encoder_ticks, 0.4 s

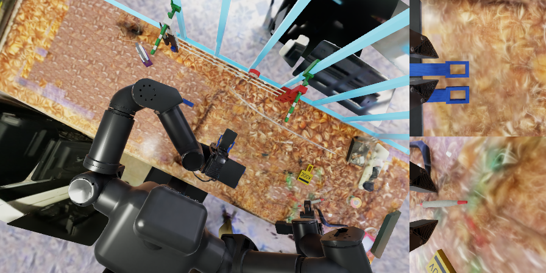R joints 39 -154 46 -136 -5 33 -20, 251 -582 54, 37 -34 -86, 70 71 2, 41. L joints 86 169 65 -131 160 -38 76, 268 -63 47, 19 -1 -98, 4 -100 2, 32. Camera 295 32 996, -1 -1 -100, 52 -86 0
2490,294,2575,501,1986,2422,1816,41,3028,3975,2788,563,3874,1621,2913,32

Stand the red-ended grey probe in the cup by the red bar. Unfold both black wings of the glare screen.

2502,299,2574,511,1993,2424,1817,41,3033,3984,2789,573,3878,1617,2917,33
